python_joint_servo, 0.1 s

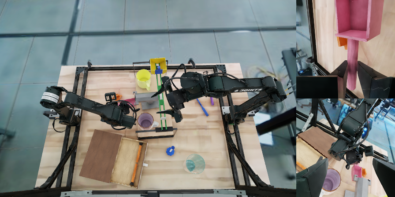R joints 2 83 80 -25 -6 -26, -26 -20 345, -12 89 -44, 89 30 35, 64. L joints -11 102 63 -71 -38 -25, 64 214 104, 66 15 -73, -73 -10 -68, 14. Camera -304 5 1036, 40 1 -92, -1 -100 -2
right.servo_j([0.040, 1.445, 1.389, -0.433, -0.109, -0.460])
right.gripper.move(0.064)
left.servo_j([-0.188, 1.780, 1.100, -1.234, -0.669, -0.428])
left.gripper.move(0.014)

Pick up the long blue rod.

right.servo_j([0.039, 1.445, 1.392, -0.436, -0.113, -0.400])
left.servo_j([-0.180, 1.803, 1.122, -1.240, -0.678, -0.433])
left.gripper.move(0.000)
